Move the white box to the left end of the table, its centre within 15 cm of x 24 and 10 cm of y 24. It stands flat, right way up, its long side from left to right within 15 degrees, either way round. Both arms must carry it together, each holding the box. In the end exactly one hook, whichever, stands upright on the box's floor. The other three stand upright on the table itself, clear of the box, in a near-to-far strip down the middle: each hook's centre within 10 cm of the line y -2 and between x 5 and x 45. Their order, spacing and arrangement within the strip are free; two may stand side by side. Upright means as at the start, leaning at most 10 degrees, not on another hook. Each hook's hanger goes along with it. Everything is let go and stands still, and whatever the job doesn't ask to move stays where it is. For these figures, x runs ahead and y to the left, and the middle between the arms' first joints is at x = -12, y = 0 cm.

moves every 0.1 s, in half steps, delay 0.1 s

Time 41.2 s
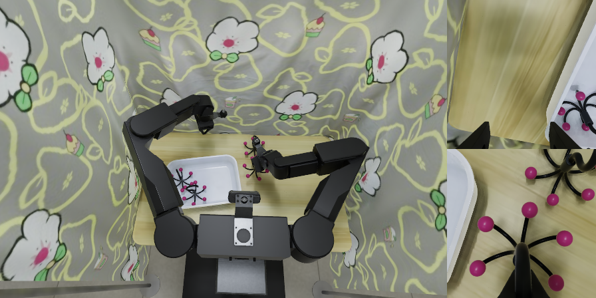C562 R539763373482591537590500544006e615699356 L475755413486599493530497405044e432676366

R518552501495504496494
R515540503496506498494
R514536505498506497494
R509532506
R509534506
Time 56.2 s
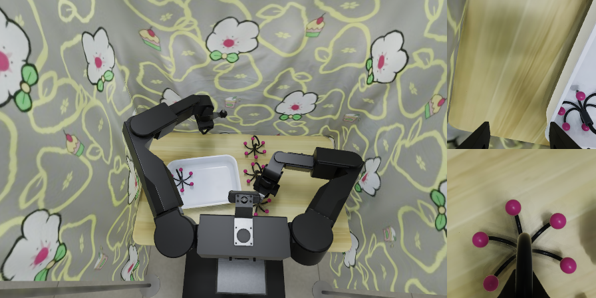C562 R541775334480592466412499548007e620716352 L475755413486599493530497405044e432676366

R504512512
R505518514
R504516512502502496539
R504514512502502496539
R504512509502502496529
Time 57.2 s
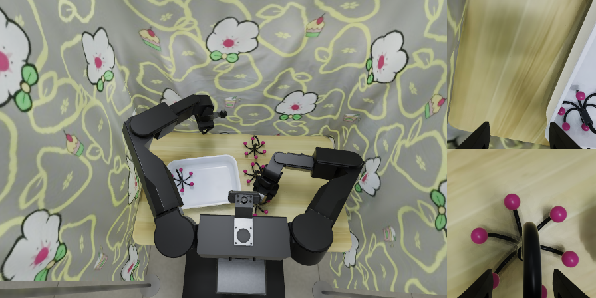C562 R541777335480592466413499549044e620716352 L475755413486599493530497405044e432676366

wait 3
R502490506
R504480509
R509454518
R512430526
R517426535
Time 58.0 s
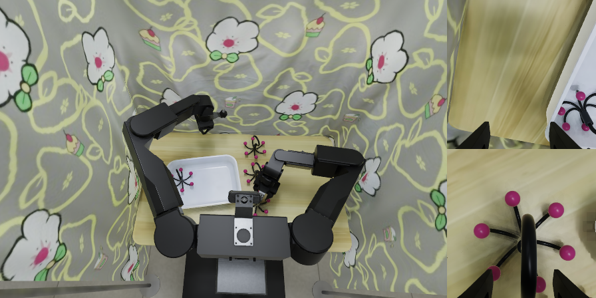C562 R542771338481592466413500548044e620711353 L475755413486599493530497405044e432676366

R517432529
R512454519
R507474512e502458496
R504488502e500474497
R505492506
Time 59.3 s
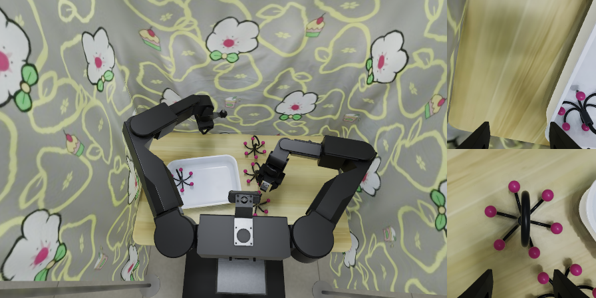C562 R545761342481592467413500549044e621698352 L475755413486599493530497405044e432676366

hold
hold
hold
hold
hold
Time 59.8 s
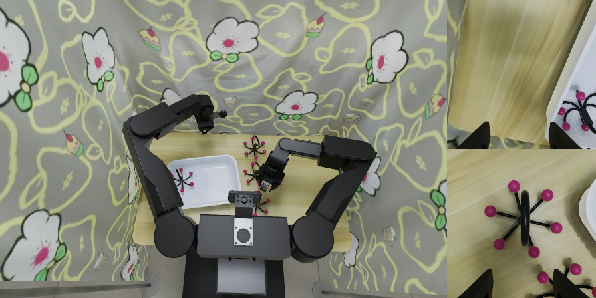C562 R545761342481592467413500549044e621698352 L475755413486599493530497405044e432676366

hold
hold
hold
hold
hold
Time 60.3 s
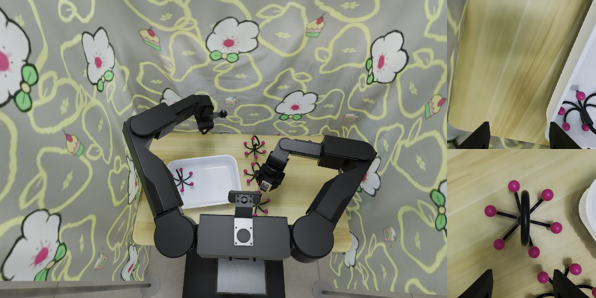C562 R545761342481592467413500549044e621698352 L475755413486599493530497405044e432676366

hold
hold
hold
hold
hold
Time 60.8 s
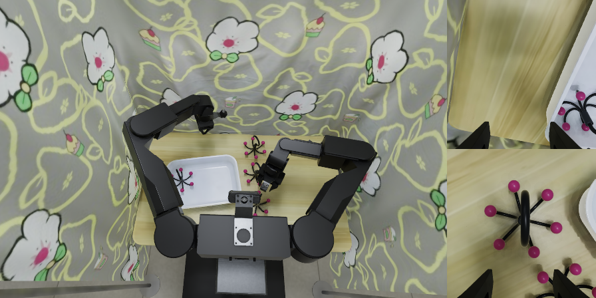C562 R545761342481592467413500549044e621698352 L475755413486599493530497405044e432676366

done
